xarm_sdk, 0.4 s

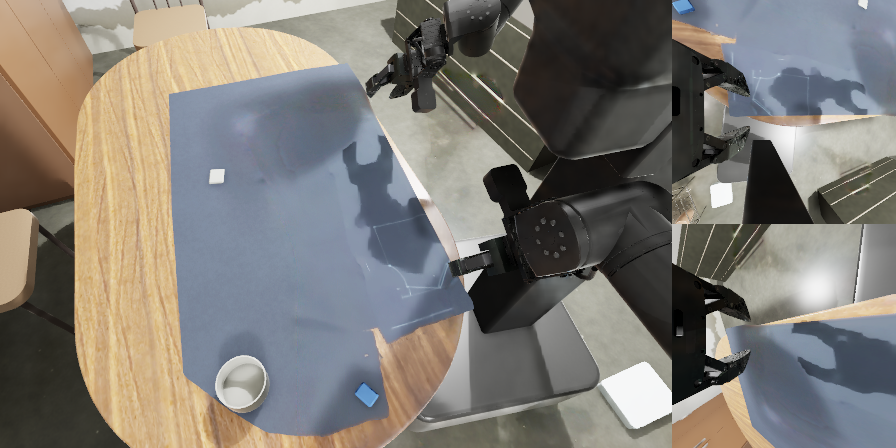R 116 -458 103, 26 -48 -84, 96 11 24, 58. L 65 88 102, 4 -37 -93, -100 -10 0, 59. Camera 390 397 749, -10 -57 -82, -99 17 1
right.set_servo_cartesian([115.6, -457.8, 103.0, 164.0, 29.2, 88.4])
right.set_gripper_position(523)
left.set_servo_cartesian([65.3, 88.2, 102.1, -180.0, -21.9, -84.3])
left.set_gripper_position(534)

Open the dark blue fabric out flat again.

finish()
